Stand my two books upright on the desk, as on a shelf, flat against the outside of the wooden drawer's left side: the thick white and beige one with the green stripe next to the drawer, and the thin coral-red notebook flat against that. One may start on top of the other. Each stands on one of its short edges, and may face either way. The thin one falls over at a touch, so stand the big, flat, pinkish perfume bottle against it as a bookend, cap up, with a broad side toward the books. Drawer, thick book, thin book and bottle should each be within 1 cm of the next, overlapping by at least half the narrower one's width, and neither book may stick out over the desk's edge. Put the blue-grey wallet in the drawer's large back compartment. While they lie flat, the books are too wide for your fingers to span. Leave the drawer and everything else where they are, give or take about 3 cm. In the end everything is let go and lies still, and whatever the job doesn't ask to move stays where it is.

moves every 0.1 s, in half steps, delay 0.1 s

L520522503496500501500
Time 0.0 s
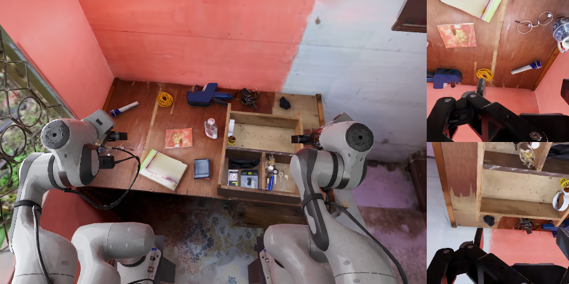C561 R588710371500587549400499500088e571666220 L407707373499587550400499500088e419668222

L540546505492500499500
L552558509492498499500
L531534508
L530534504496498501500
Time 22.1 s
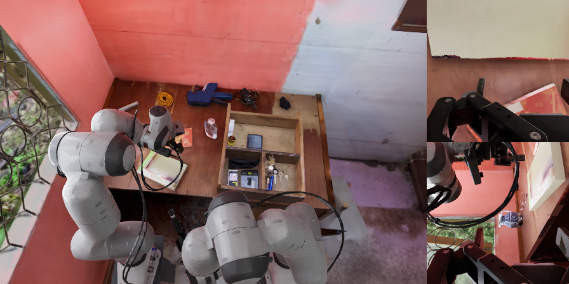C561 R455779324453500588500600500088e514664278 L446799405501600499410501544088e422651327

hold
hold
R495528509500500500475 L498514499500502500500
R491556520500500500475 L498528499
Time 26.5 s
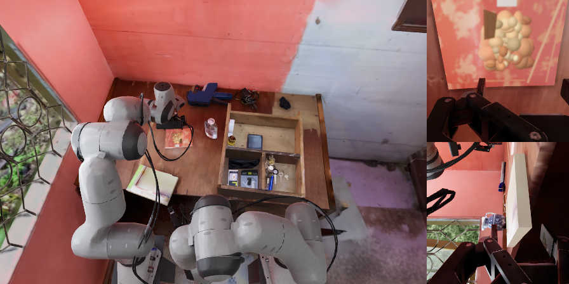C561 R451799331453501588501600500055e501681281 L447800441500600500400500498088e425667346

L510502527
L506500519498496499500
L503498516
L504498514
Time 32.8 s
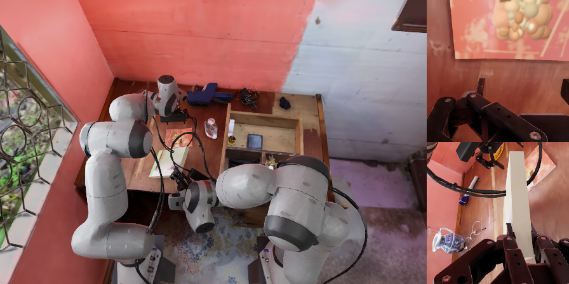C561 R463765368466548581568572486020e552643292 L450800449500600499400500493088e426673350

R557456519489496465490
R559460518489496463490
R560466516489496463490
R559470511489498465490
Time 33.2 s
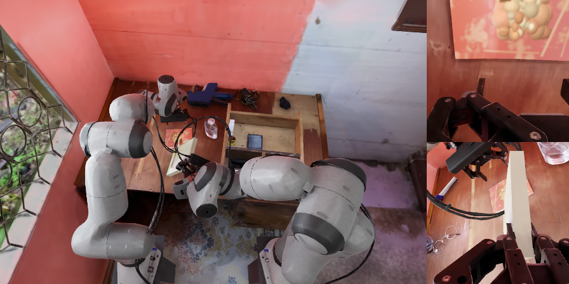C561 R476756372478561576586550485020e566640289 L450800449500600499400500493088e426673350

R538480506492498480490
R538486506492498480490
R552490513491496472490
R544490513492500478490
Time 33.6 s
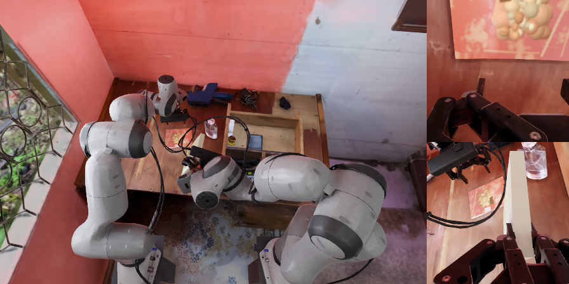C561 R487753375490568572594530484020e574639287 L450800449500600499400500493088e426673350

R539494511492498478490
R548508514492496472490
R539504515492498478490
R525504513494496485490
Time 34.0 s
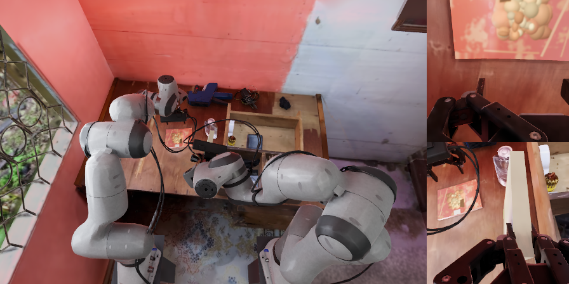C561 R496753378501572569598514484020e577639286 L450800449500600499400500493088e426673350

R526516511494498481490
R528518516494500481490
R516510514496498488490
R508504509496498494490
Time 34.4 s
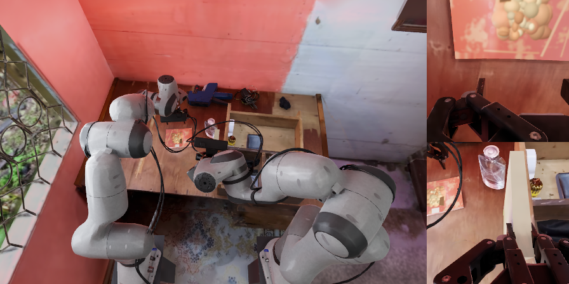C561 R502756381509574567599501485020e576639287 L450800449500600499400500493088e426673350

R508506503
R507508498
R509510497
R509508499
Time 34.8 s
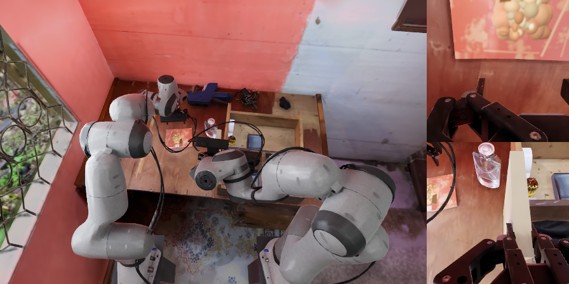C561 R504757381510575566599499485020e576639287 L450800449500600499400500493088e426673350

R504504499
R503506499
R500508500
R498506499
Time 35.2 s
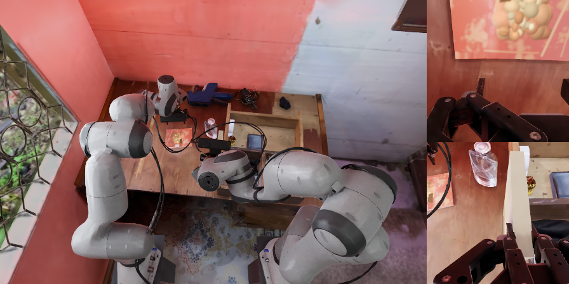C561 R506759380510575566599499486020e577639287 L450800449500600499400500493088e426673350

R497504501
R497502501
R496502501
R496502501
R496502501
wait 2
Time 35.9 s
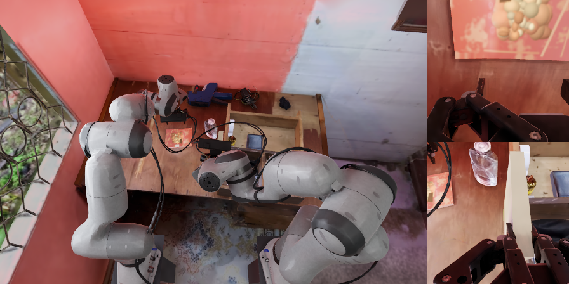C561 R506759381510575566599500486020e576639287 L450800449500600499400500493088e426673350

hold
hold
R500500500500500500526 L500524500
R500500500500500500526 L500548500
R498484487500500500526 L501546496
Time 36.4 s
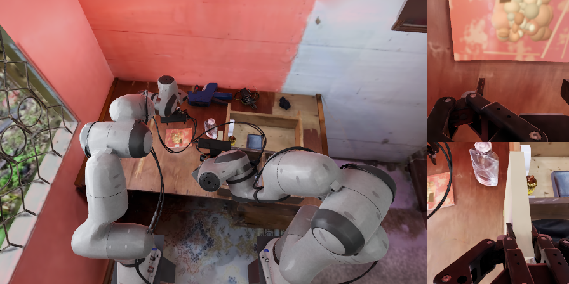C561 R505759381509575566599500486028e577639287 L450805448500600499400500493088e427674350

R496470473501500498518 L501522492
R497452457501500498509 L501498485
R500448449 L500500481
R502454456 L499504483
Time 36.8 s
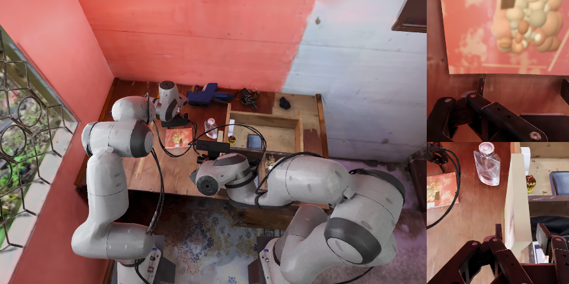C561 R504751374509574566599500486046e583640283 L450808445501600499400500493088e427674351

R492486460505504510500 L503502461502504501500
R480514460509508522500 L504500436
R483522469508506520500 L506498443500504500500
R485520476510506520500 L502498450
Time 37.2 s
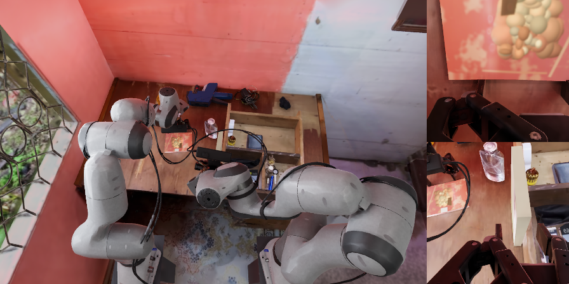C561 R500751366503572569598512483046e588640280 L451808435500600500400500496088e427669347

R479522474513508525500 L500500443
R485526474511506518500 L501502446
R486524478509506518500 L501498446500494500500
R480524478511508523500 L500500443500492500500
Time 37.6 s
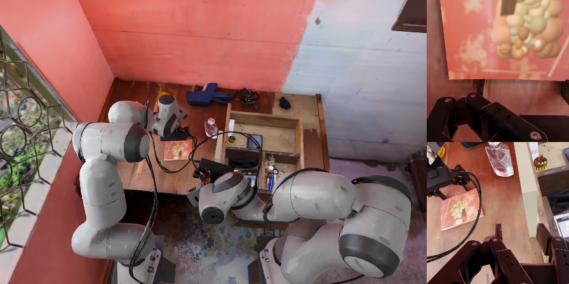C561 R496755361496567574593529479046e585640280 L451808425500600499400500495088e427663342

R485528476511504518500 L501500448
R486528478511506518500 L499498445502492501500
R482526479513508525500 L498500442500486500500
R486528478511506518500 L501500448500490500500
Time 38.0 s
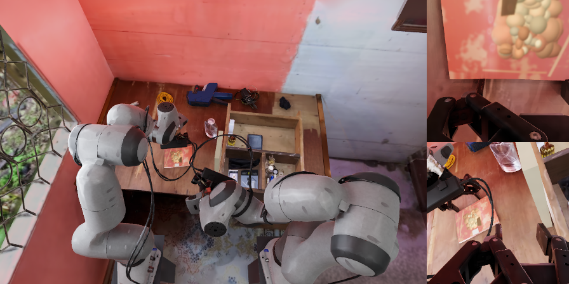C561 R492761356489560579586546477046e578639281 L451808413500600500401500488088e428659337

R486528478511506518500 L499500447500488500500
R484526480511508525500 L498500442500482500500
R485528480511504518500 L501500448500486500500
R487530481511506518500 L501498448500482500500
